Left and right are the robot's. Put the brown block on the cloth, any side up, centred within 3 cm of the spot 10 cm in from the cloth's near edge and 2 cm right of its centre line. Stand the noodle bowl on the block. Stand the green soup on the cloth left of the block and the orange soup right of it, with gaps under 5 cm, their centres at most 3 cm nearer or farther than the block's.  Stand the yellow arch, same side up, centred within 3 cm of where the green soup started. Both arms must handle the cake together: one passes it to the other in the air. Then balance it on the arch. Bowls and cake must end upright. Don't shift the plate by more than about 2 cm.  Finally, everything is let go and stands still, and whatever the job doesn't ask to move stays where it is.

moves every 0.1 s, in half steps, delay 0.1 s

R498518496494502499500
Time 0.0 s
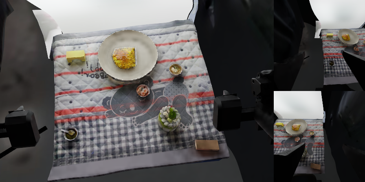C565 R555622308493565576599498511086 L432621297493564576600500510087

R497536490488502499500
R492568481476504499500
R491590475468506498500
R490610469462508497500
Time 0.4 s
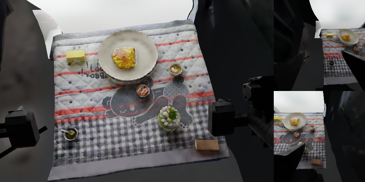C565 R554637303496578563600498508086 L432621297493564576600500510086

R490618467458510499500
R490622467456510501500
R488622466458510501500
R490612469462508501500
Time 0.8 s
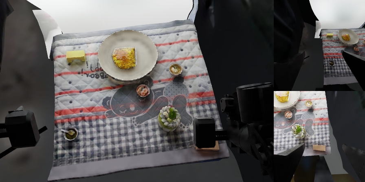C565 R552661296500593538600499501086 L432621297493565576600500510086

R489604471464508502500
R492576479471506503500
R494554483480504502500
R497526492492502501500
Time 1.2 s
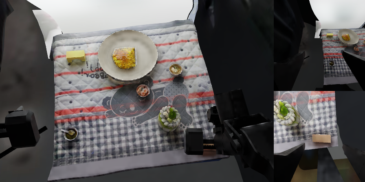C565 R551674292500598521600500498086 L432621297493565576600500510086

R498508498
hold
hold
hold
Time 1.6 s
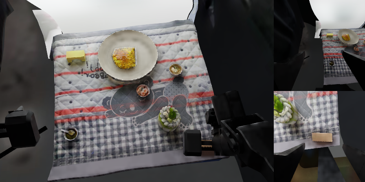C565 R551675292501598520600500497086 L432621297493565576600500510086

R499516506
R499536508500502500500
R501554512
R500560514
R501548512498502500500
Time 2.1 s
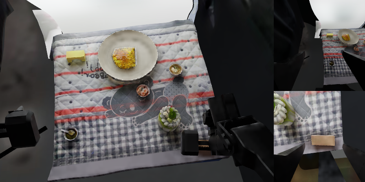C565 R551684294501598521600500496086 L432621297493565576600500510086

R501536508
R502518504
R500508500
R500500500
